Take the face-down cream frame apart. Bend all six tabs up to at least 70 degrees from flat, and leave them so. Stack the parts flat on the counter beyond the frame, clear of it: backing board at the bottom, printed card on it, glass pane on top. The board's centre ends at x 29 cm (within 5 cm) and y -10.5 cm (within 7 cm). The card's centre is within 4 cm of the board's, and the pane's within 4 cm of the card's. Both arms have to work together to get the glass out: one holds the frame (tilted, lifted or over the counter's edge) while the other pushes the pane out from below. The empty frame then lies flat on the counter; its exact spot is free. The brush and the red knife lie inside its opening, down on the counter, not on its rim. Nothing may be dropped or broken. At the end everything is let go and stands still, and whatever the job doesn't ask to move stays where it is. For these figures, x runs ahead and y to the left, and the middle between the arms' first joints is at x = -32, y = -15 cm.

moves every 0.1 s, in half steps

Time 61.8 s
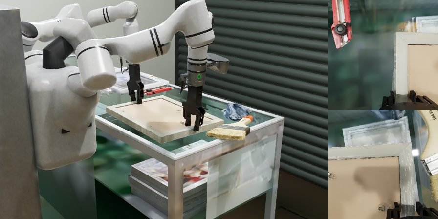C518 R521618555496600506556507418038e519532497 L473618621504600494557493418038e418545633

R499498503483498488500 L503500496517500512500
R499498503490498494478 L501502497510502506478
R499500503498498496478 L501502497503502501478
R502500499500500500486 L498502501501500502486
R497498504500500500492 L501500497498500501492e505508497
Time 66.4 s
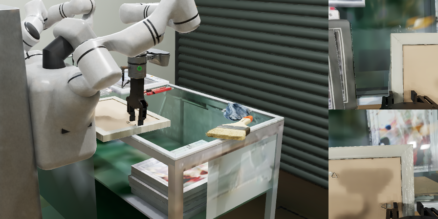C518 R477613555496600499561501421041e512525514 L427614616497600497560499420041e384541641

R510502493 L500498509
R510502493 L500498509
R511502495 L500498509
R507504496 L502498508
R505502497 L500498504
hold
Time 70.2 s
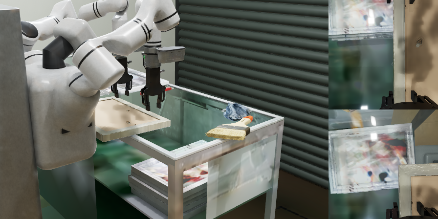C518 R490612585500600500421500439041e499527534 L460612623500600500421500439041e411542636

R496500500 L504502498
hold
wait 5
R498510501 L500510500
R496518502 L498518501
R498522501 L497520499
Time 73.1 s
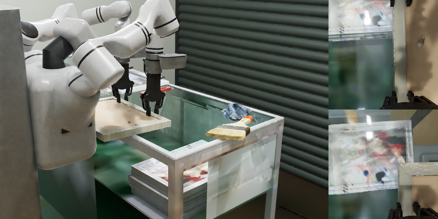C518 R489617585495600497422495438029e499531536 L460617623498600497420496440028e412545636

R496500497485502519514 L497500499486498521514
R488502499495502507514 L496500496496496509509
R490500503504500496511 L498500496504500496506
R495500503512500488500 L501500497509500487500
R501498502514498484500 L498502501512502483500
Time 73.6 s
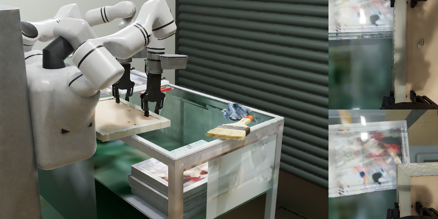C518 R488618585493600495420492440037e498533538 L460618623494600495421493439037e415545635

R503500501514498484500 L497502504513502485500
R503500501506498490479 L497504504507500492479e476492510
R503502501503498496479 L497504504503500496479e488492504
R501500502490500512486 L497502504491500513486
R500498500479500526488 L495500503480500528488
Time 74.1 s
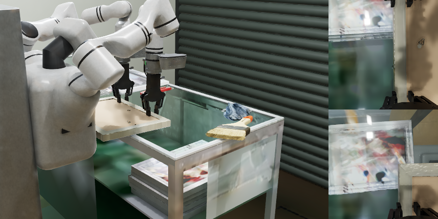C518 R489617585496600497421495438029e499531536 L460617623498600497420496440028e412544636

R497498499485502519509 L496500500486498521509
R488500499495504507514 L496498496496498509509
R490500503504500496513 L497500495504500496507
R495502503512500488500 L501500497509500487500
R501500502514498484500 L498502501512502483500
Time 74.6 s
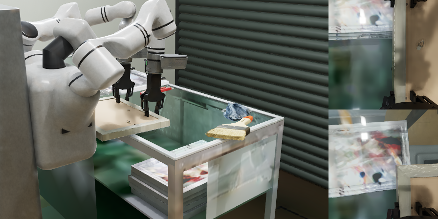C518 R488618585494600495420492440037e498533538 L460618623494600495421492439036e415544635

R503498501513498485500 L497502504513500485500
R503500501506498490479 L497504504507502492480
R503502501503498496479 L497504504503502496480
R500500500490498512486 L495502503491500513486
R500498500479498526488 L494500501480500528489
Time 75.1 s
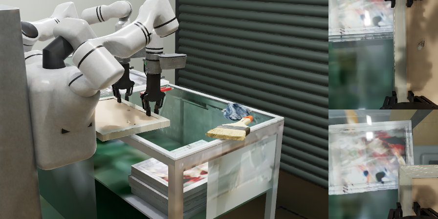C518 R489617585493600495422491438028e499531536 L461617623495600495420493440028e413544636

R497498499487504518509 L494500501486498521509
R495500498494504505510 L492500497496498509509
R491500500504498496511 L496500497504500496508
R494502501510500488500 L501500497510500488500
R501498502513498485500 L498500501513502485500
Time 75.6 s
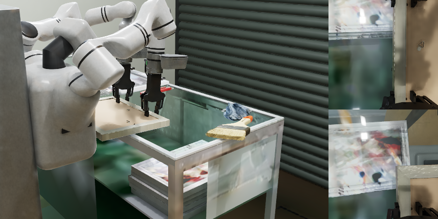C518 R488618585493600495421491440036e497533538 L460618623494600495421492439036e415544635

R505500502514498484500 L497502504512500483500
R504500503508498489480e516494483 L497504504506500490479
R504500503503498496480e507506496 L497504504501500497479
R502500499491500513486 L496498502491500513486
R500498500479500526488 L496496500480500528489e561492470
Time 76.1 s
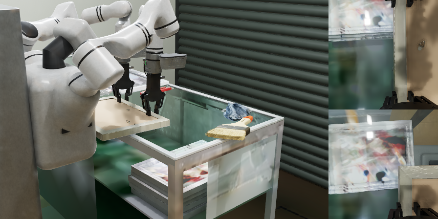C518 R489617585496600497422495438029e499532536 L460617623498600497420496440028e412543636

R499498498485504519509 L496496500486498521510
R487502500495504507516 L498498496496498506510
R490500503504500496513 L498500496504502496509
R495500503512500488500 L499500498510502488500
R501500502513498485500 L498500501512500483500
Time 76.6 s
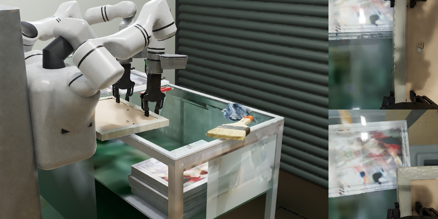C518 R488618585493600495420492440036e498534538 L460617623494600495421492439037e415542635

R504500500513498485500 L497500504512500483500
R504500500508498489480 L497500504506502490479
R504500500503498496480 L497502504504500498479
R503500501500500500486 L497500504500500500486
R503500501500500500488 L494498501501500502492
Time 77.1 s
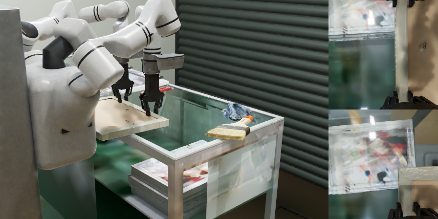C518 R489618585499600500421499439028e500531534 L461617623500600499420500439024e410542637

R502500499499500498488 L496498500501500502492
R502500499499500498488 L496498500501500502492
L496498502
L496498502
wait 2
R502498499491500513490
R502498499481500525490
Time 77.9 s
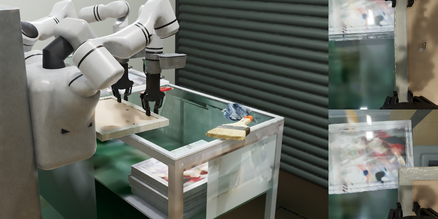C518 R489617585493600495422491438028e499532536 L460617623500600500420500439024e410542637

R500500500487504518514
R497502499494504505510
R496500502504500494507
R494500505512498488500 L505502497
R494498505515496486500 L505500497
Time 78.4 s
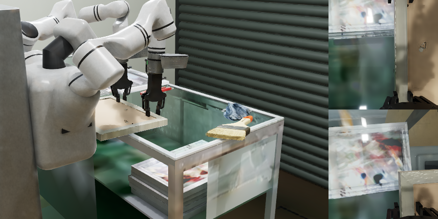C518 R489618584495600494420492441038e498533538 L459617624499600500420499439024e410542637

R496500504513496487500 L505500497
R496500504508496494478 L505500497
R496502504504498500478 L505500497
R497500504503500501486
R497498504503500501492
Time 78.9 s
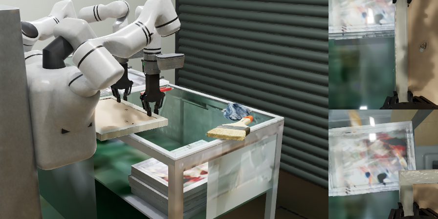C518 R489618584499600499420499440024e500531535 L460617624499600500421499439024e410542637

R496498504503498501492
R496500504503498501492
R496500504
R496498504
R496498504
R497500504
R497500504
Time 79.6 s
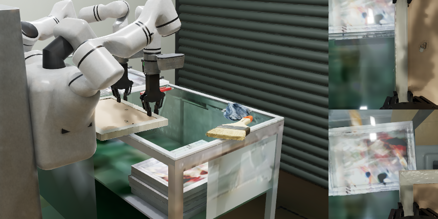C518 R489618584499600499421499439024e500530534 L460617624499600500421500439024e410542637

R497498504
R497498504
R497500504
R497500504
R497500504
hold
R490498507500500500514 L495500507500500500514
R484498512500500500511 L491498513500500500511
R482496509498500501508 L486498521500500500508
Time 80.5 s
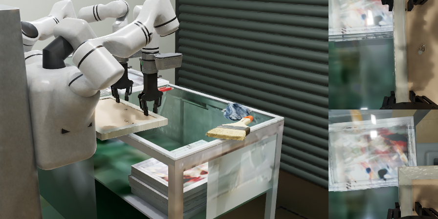C518 R487617587499600501421500439034e499530535 L460617623500600499420500440034e410542637

R491498500 L484500521
R497490495496502500507 L488490517501496502507
R502480490497502499507 L492480511503498501507
R503484492497500499505 L495484512503498501505
R504494489 L494494510
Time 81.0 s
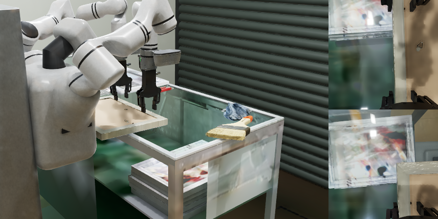C518 R486615588498600501421500439041e498529536 L459615625501600499420500440041e408541637

R504500489 L492500511
R504500489 L492500511
R504500489 L494500510
R504500489 L494500510
R501500493 L496500509
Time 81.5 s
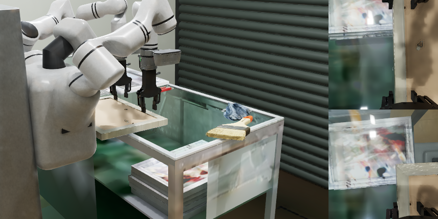C518 R486614588499600500421499439041e497529536 L458614625500600499420500440041e408540637

R502500495 L496500506
L497500504
hold
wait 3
R501504506 L496504502
R503506510500496500500 L493506504500496500500
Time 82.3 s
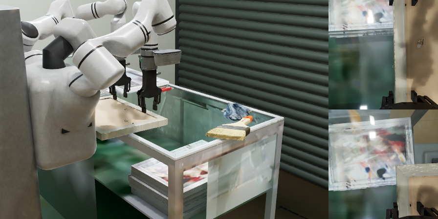C518 R486615588499600500421499439041e497530537 L457615626500600499421499439041e408540637

R502504508 L495504503
R502506504 L500504500
R501508502 L504508498
R501510502 L501510497
R501512502 L500512496
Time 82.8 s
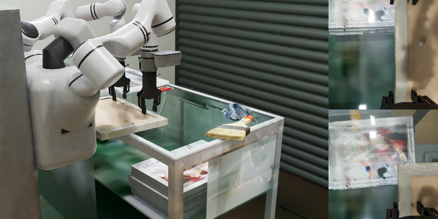C518 R486616588499600499422499438041e497531537 L457616627500600500422500438041e407541638

R501510502 L502508495
R501506502 L502506495
R501504502499500498487 L502502495500502500488
R502504499499500498487 L502502495500502500488
R503504501502500499479 L503502496500502500478
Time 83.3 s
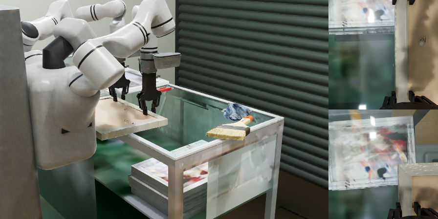C518 R486618588499600499422499438029e497531538 L457617627500600500422500438028e407542638

R501502502502500499486 L503502496500500500485
R500500500500500500489 L501500497500500500491
R500498500500500500489 L501500497500500500492
R501500502500500500489 L501500497499500498492
hold
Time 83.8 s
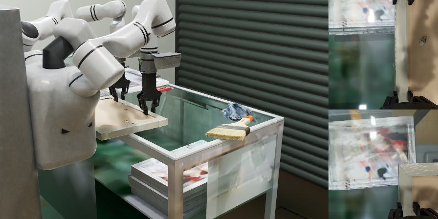C518 R486618588499600499422499438028e497531538 L457617627500600500422500438024e407542638

hold
hold
R501500502496500506490
R501498502490500512490
R498500501487502515490
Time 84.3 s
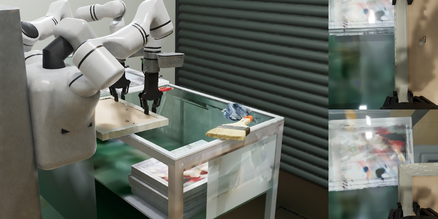C518 R487617588494600495422492437027e495534540 L457617627500600500422500438025e406542638

R496500500487502515490
R496500500492502511514
R494500501497502504513
R496502500504500496509
R497502499510500488500
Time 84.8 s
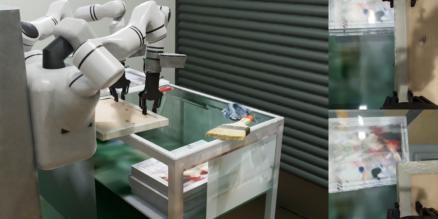C518 R486618588491599493421488439037e491536543 L457617626500600500422500438024e406542638

R504500498513498485500
R506500499514498484500
R506500499508498489479
R506502499503498496479
R504500498494500505486
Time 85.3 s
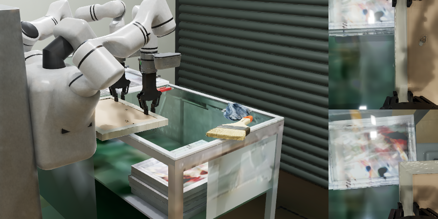C518 R486618589499600500421499438025e497531538 L457617626500600499421500438024e406542638

R501498497488500512492
R501498497487502515492
R499498498487502515492
R499500498491502509514
R498500496496502502513
